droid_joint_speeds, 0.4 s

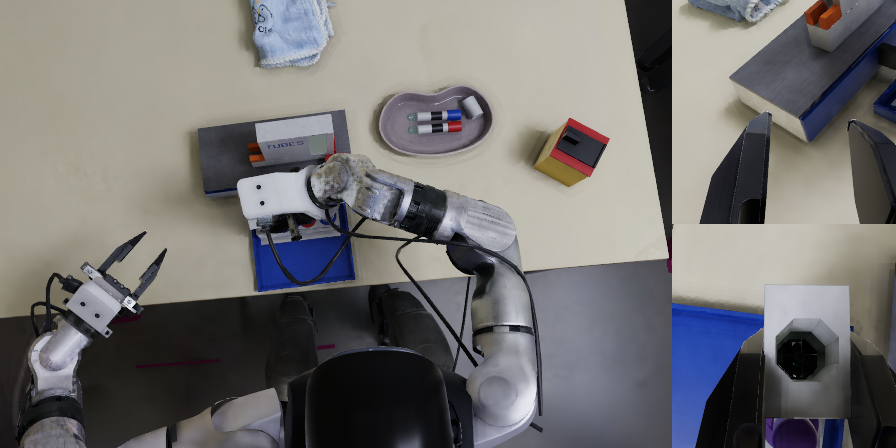R joints -81 -18 61 13 42 44 46, 254 120 97, -13 70 -70, 98 18 -1, 26. L joints 61 91 16 6 -71 -57 -39, 218 268 146, 75 -60 -27, -66 -68 -32, 30. Camera 114 31 921, 15 -1 -99, -7 -100 0

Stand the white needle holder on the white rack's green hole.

[-0.01, 0.01, 0.00, 0.02, 0.01, 0.03, 0.00, 0.46, 0.00, 0.00, 0.00, 0.00, 0.00, 0.00, 0.00, 0.62]
